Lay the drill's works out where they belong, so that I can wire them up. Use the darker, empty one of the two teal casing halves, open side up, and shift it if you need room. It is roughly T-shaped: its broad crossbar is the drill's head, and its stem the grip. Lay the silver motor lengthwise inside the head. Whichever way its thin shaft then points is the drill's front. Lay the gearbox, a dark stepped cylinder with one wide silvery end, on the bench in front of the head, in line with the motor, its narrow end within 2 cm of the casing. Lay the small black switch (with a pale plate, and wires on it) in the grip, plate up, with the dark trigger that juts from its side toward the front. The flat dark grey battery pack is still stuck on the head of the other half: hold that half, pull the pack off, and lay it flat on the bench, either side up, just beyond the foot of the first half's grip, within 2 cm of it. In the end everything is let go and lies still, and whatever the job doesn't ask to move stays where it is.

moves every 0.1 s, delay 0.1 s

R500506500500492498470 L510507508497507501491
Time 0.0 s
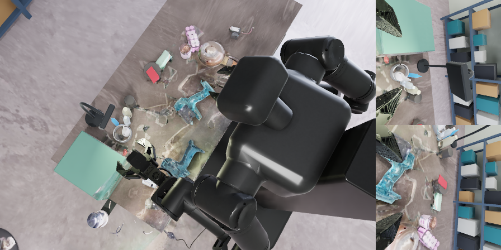C577 R520832377426559532541502591095e633742331 L434804298437556553565501576095e542756214

R501512499501485495470 L519515516494514501491
R502514503502482494473 L525520520492518500492e471493472
R501513502502481494485e501500543 L525519520492518501500e467494474
R502514504502481494500e498500543 L523518520492518502500
R501514502501481494500 L525519521493518501500
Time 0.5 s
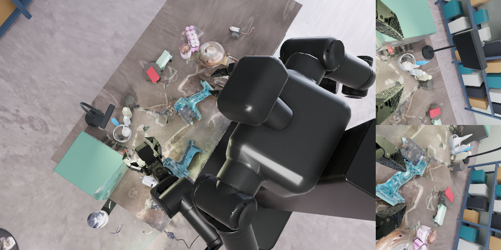C577 R520837375425565512515499599065e634742344 L444811305450562561581509557086e532754206

R502515502501481494500 L524518521493518501500
R501514502502481494500 L523518520492518502500
R501514502502481494500 L523517521492518502500
R500514502502481494500 L523517521493518501500
R500514503502482494500 L523517521493518501500
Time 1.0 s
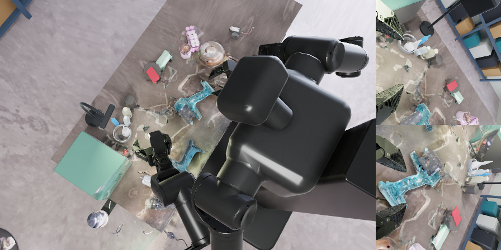C577 R521845375432572488481498598065e629743361 L457821315469569565595517527086e517754203

R500513503502482494500 L522518520493518502500
R500513502501481494500 L522517521493518502500
R500514503501481495500 L522517521492518502500
R498508505502489497500 L522516521493518502500
R498502504501497499500 L522516521493518502500
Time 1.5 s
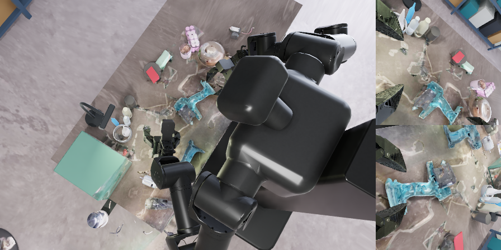C577 R522851374446579470452500588065e621744373 L469830324487577562598521494086e503756209

R499500500 L521518520493517502500
L521517522493517502500
L522517522493518501500
L521516521493518502500
L520516521493517502500
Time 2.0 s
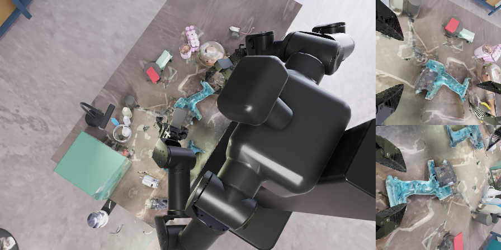C577 R521852375447579470451500587065e620745374 L480839333503584554592520465086e493758220

L522517522493518502500
L512509514496511502500
L509508512496509502500
L511511511495510501500
L514510514496511501500
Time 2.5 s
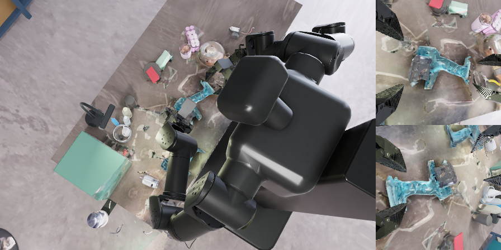C577 R522852375447579470451500587065e620745374 L490846341513590542579516440086e486759235

L505506508498506501500
L505504506498505501500
L505505506497506501500
L507505508498506501500
L504504506499504501500
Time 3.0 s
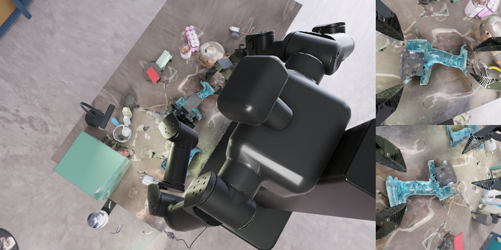C577 R522852375447579470451500587065e620745374 L494849344517592536571514431086e485760243

L504504504498504500500
L504503504498504500500
L503503505499504501500
L504503505499504501500
L502502503
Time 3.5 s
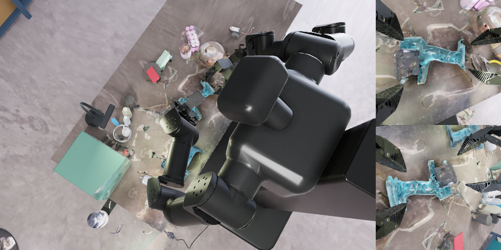C577 R522852375447579470451500587065e620745374 L497852346519593532566513426086e484760248

L499500502
hold
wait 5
R493511496 L501513503
R487520493 L501524505
R485518492 L503523504
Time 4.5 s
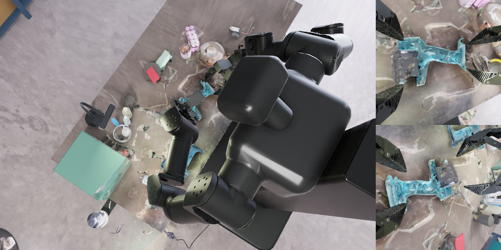C577 R521855374447579470451500587065e618746374 L497855348518593532564513425086e485760250

R486514494 L504519503
R489513496 L505517503
R490512496 L505515503
R492508497 L505511501
R493506498 L505508502
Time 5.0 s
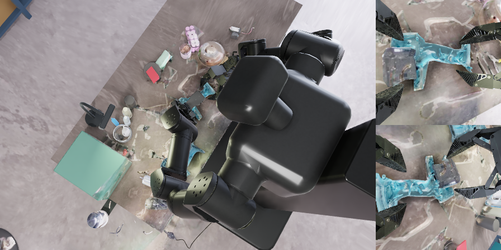C577 R516861372447579469451501587065e611752371 L497863350518593532564513425086e487761255

R495505498 L505508502
R495506498 L505507502
R495506498 L504507502
R495506498 L504507502
R495505498 L504507502e499498507
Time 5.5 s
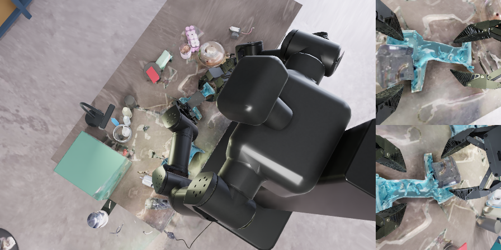C577 R514865370447579469451501587065e608754370 L498867351518593531564513425086e489761258

R497503499501500500460 L503504501500500499469e497498505
R498501500501500500460 L500501501500500500469
R499500500500500500464 L500499501500500500474
R500501499500500500482 L500500500500499500480
R501501500500500500484 L501500500500500500479
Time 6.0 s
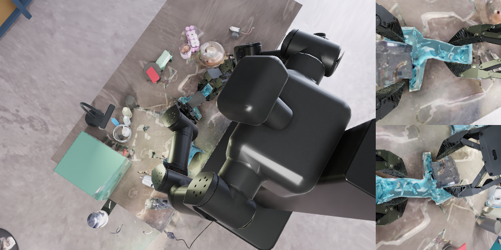C577 R512865370447579470451500587039e607755370 L499868351519593531564512425077e489760259

R501501500500500500484 L501500500500500500479
R501501500500500500484
hold
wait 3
L496498497
L492496492
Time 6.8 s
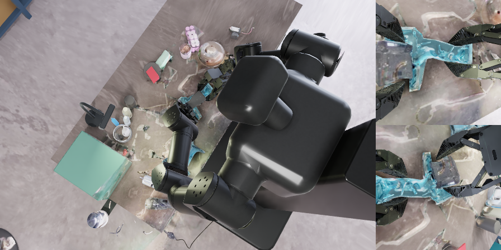C577 R512865370446579469450500587039e607755370 L499868351519593531564513425077e489760259

R501501500 L490495490
R503502503 L489496490
R504503504 L489498490
R505503505 L490501491
R505503506 L488502490
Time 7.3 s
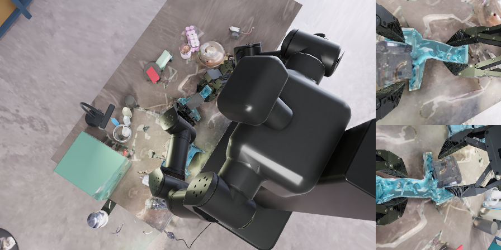C577 R511865369446578469450500587039e607755369 L497865349520593532564513424077e486760255

R502501504 L492499494
R501501503 L493497496
R501501502 L492497495
R501501502 L494497497
R501501503 L497498500
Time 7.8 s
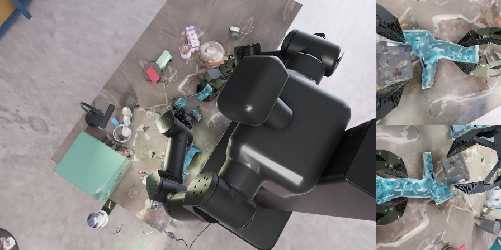C577 R512865369446579469450500587039e607755370 L494865345519593531564512424077e485760253

R501501503 L498499501
R501501502 L498499501
R501501502 L498499501
R501501502 L498499501
R501501502
R501501502
R501501502
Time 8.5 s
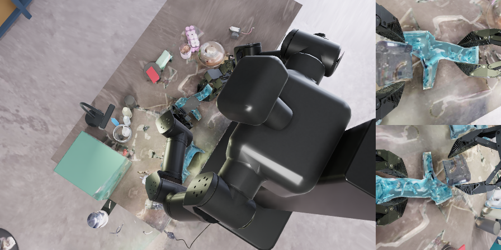C577 R512865369446578469450500587039e607755370 L493865346519593531564513425077e484759251

R501501502
R501501502501501499520 L510491492502497495490
R501501502501501499520 L520482485505493490490
R500499500500500500517 L521484481505493490490
R497496499499499502508 L525493479504494491490
R498498500 L529499478505494491490
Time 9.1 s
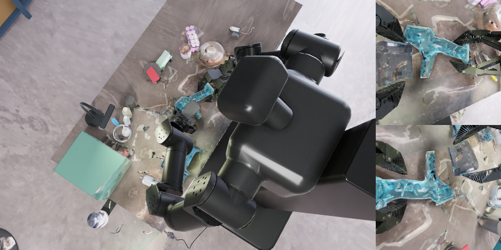C577 R513866370447580470451500587055e607755369 L498860341525589537570509430077e484760243

L533504474504494490490
L522504481502496493490
R500484502 L521504483503496493490
R502470504 L525503482505494492490
R504464506 L530507473504494490490
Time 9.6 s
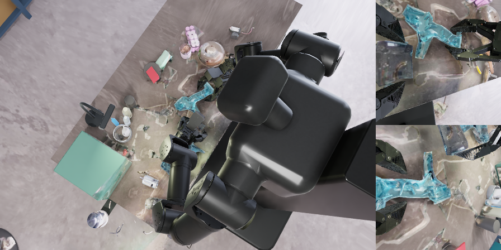C577 R512862371447579470451500587058e609753371 L510859333534581548578504438077e490760230

R509471508501496499500 L523512480502497493490
R510477511501493498500 L511517488500498497490
R508482513502493498500 L507516494
R504489509501496499500 L507510496
R504493508501495498500 L505509497
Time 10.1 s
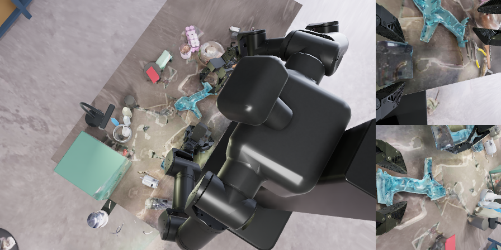C577 R516850375451580467445500583058e615746377 L517865326538577552581500442077e494760225

R505494508501494498500 L503509499
R503494510501494499500 L503510499
R504496507501495499500 L501508500
R504497507501496499500 L501507500
R504497505501496499500 L501506500
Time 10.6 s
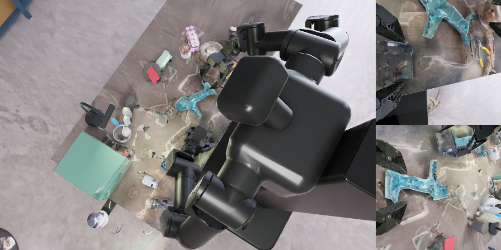C577 R518847379456582464438501578058e614744381 L518869326538576552581499442077e495761227

R503497505501496499500 L501506499
R504497505500496499500 L501506500
R502498504 L501504500
R502500502 L501502500
hold
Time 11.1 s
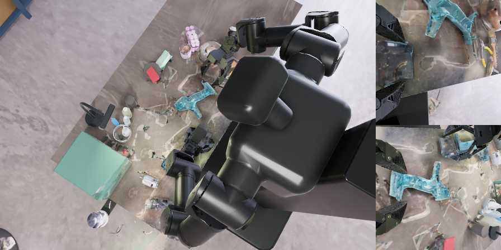C577 R519845381459583462434501575058e614742384 L518871326538577552582499442077e495762228

hold
hold
hold
hold
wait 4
R506500509502492498521 L500500500500500500514
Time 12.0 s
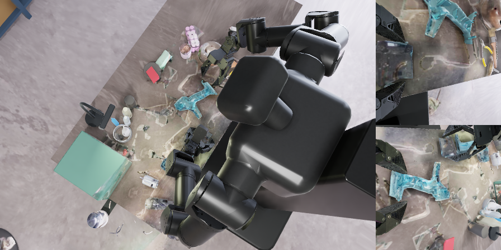C577 R519845381459583462434501575058e613742384 L518871326538577552581499442077e495762228

R511499518504484497521 L500500500500500500509
R511497529506482498516 L500500500500500500506
R510496529506482498507
R510497525505485498500 L498485497
R506497522504487498500 L496471495
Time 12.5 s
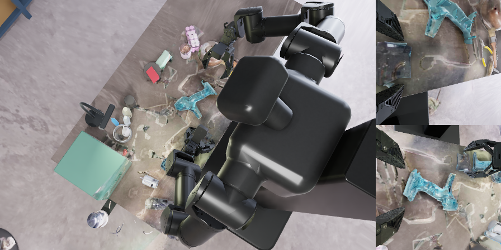C577 R526845389474587458416501554077e609739390 L518870326538577552581499442085e495761227

R507498520504488498500 L496463493
R507497522504486498500 L493468489499495499486
R511496525505483498500 L488474484498490499486
R510496528505482498500 L483485479496485498488
R510496528505482498500 L481493478495482498495
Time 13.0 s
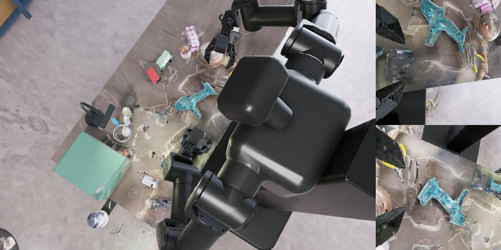C577 R532844398489590458404502529077e602738395 L512856321533578554587498450073e493756216

R508496528505482498500 L480497477494481498500
R508496525505482498500 L481498476494481498500
R507496525505482498500 L479498476495481498500
R508497525505482498500 L479498476495481498500
R506498525505482498500 L479498476494481498500
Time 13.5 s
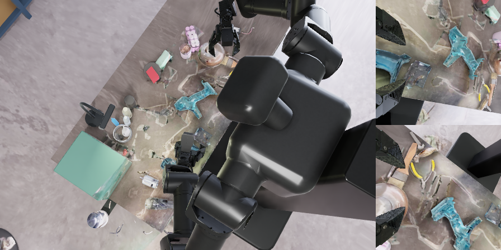C577 R540843410507594465400506496077e592736400 L501855310516582555598492482070e497752206

R506498525504482498500 L480498476494481498500
R503499524504483500500 L479498476495481498500e521497488
R502501524505483502500 L479499476495481498500e522498490
R503502522505482503500 L480498477495480498500
R504503522505482503500 L479498477495480498500
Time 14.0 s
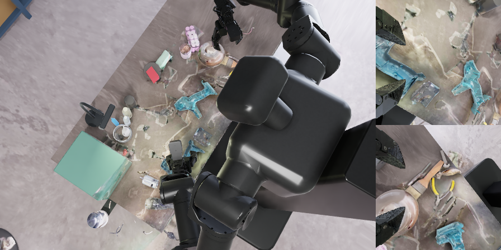C577 R546844422519596478407510465077e581734403 L489854299500587550598490517070e505751200

R504503522505482502500 L479498477495481498500
R504503522505481502500 L479498476495481498500
R503504522504481503500 L478498477495480498500
R504504522504481503500 L478498477495480498500
R505504522505482502500 L478497478495481498500
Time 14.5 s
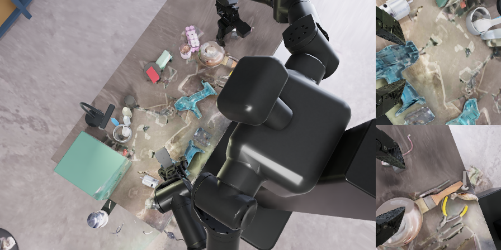C577 R550847433520598492423510437077e578731405 L478853288487591539586490550070e515752200

R505504521505481502500 L478497477495481498500
R506505521505481502500 L478498477495480498500
R506505521505481503500 L478498477495480498500
R506504519504483502500 L480498479495482498500
R507504515503485501500 L481498483496485499500
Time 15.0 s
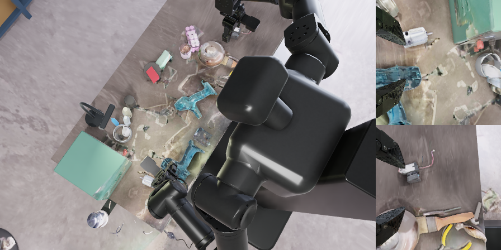C577 R554849444516598507447514416077e581727407 L467852277480595524564494576070e524756207

R504503512503488501500 L483498488498488500500
R502501507502493501500 L491499493499493500500
R502501505501495501500 L493499493499494499500
R501502506501494501500 L493499493499494499500
R502502506501494501500 L491498493499494500500e495501501
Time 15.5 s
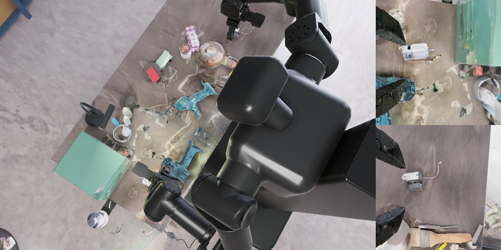C577 R556851449513598513461517409077e585726408 L461851272477596517551497586070e527759213

R501502504501495501500 L494499495499495499500e493500498
R501502504501495501500 L493500493498495500500
R501502504501495501500 L493499494498495500500
R501501504501496500500 L496499495499496499500e495500499
R501501502501497500500 L496499496500497499500e492498494
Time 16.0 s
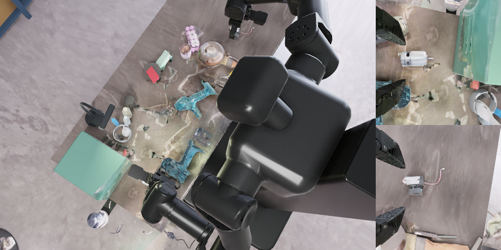C577 R557852451511598516468518407077e587725408 L458851269476596512543499590070e527760215

R498501501 L496500495
hold
hold
R498500499
R498500499
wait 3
R499514504500499501500 L497513500500499500500
R500525507 L494523500
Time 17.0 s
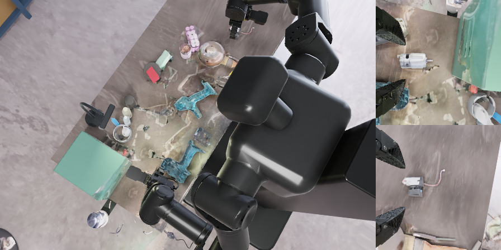C577 R557853453510598517471519406077e586726408 L457852268476596512541499591070e524760214

R503525503500500500500 L497523500
R501521501 L497518501
R501518502 L497516501
R501516501 L497514501
R500512500 L498510501
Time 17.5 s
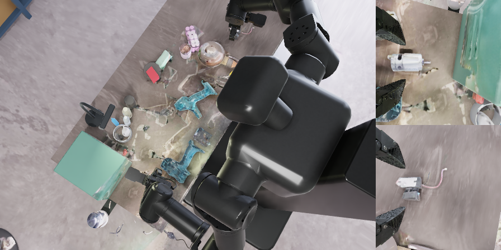C577 R558862455509598518471519406077e580732404 L455860268476597512540499592070e521760215

R501509500 L499508501
R500508500 L499507502
R501508500 L499507502e493499498
R500508499 L499506502e493499497
R500508500 L499507500
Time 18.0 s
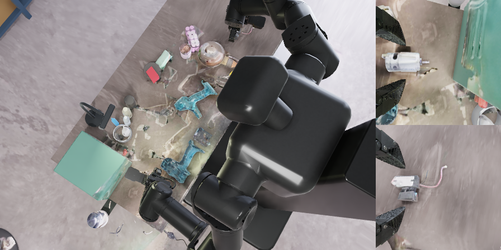C577 R558867456509598518471519406077e575736401 L453865269476597511540499592070e518761215

R501508500 L500507501
R500505499 L500504501
R499502499500500501462 L500501501500500500460
R499501499500500501462 L500500501500500501460
R501500500500501500467 L500501501500500500464
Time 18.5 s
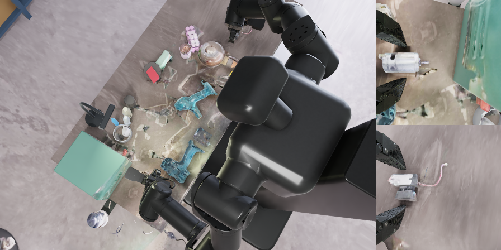C577 R558869456508598517471519406073e573738399 L453867269477597511540499592064e517761215

R501500501500501500484 L502501501500500500482
R500500500500500500484 L503501500500500500485
R498500500500500500484 L502501500500500500485
L503501500500500499485
L502501500
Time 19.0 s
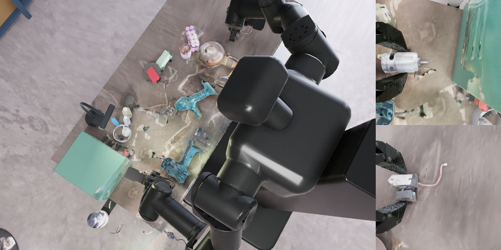C577 R558869456509598517471519406056e573738399 L452867269476596511540499592043e517761215

L502501500
hold
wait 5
R500482498 L503479501500504500490
R500465496 L504458501500507500490
R501457499 L507459506500508502490
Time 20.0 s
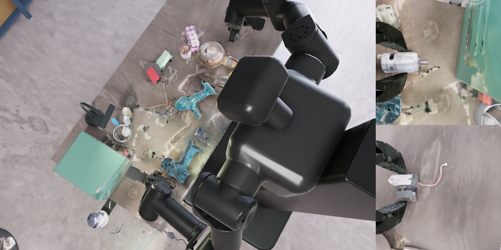C577 R558868455509598517471519406056e575737401 L455865269478597511542499591043e517760214

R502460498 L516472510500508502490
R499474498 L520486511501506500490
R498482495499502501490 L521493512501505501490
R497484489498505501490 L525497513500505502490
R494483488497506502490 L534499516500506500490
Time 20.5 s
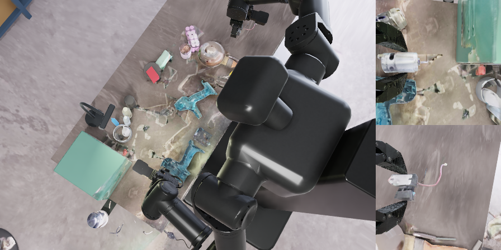C577 R558851451509598516468518407056e588725408 L464853273478597514553499585044e522758210

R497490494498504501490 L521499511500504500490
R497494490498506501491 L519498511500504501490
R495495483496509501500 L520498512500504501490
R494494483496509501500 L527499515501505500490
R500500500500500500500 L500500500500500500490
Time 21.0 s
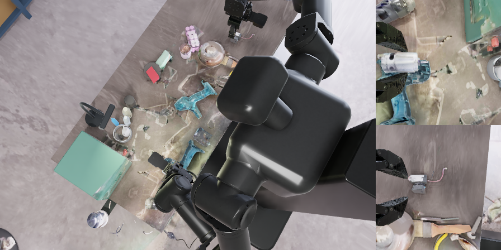C577 R555847444508599509457512410040e590722409 L477853279480597516560499580044e527757209

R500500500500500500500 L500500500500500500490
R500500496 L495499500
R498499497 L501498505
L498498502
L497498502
